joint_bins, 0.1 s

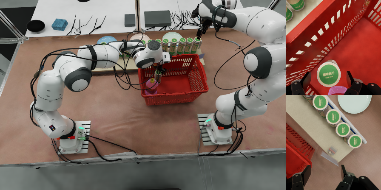R joints -8 -3 18 -111 0 109 -36, 539 -433 346, 0 0 -100, 71 -70 0, 66. L joints -49 34 -12 -90 16 136 -26, 383 -128 172, 18 -18 -97, -71 -71 0, 76. Camera -293 11 1165, 44 -1 -90, -6 -100 -2

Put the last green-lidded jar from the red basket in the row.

128 128 128 128 128 128 128 188 128 130 128 128 129 130 128 219
